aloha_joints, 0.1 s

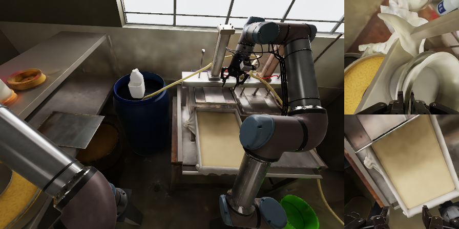R joints 90 -67 38 -45 -83 -155, 529 -212 469, -28 13 -95, -42 -91 0, 55. L joints 156 -116 83 -76 -64 39, -100 770 566, -28 44 -86, -45 73 52, 11. Camera -128 57 934, 67 4 -74, 9 -100 2
[2.726, -2.022, 1.452, -1.320, -1.118, 0.683, 0.12, 1.574, -1.173, 0.671, -0.786, -1.448, -2.707, 0.63]

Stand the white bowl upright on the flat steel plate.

[2.662, -1.973, 1.253, -1.125, -1.092, 0.585, 0.00, 1.574, -1.173, 0.671, -0.786, -1.448, -2.707, 0.63]
